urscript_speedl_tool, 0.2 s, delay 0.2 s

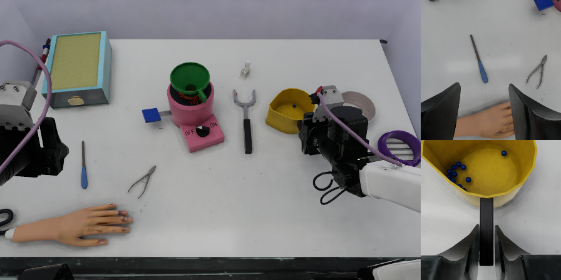R 246 666 411, -15 53 84, 98 0 18, 14. L -305 508 281, 6 58 81, 100 1 -8, 54. Camera 727, 0 86 51, 100 -1 0

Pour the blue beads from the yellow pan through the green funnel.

speedl(in_tool([0.004, 0.002, -0.007, 0.01, -0.01, 0.00]), a=5) # right
rq_move(255) # right
speedl(in_tool([0.000, 0.000, 0.000, 0.00, 0.00, 0.00]), a=5) # left
rq_move(105) # left
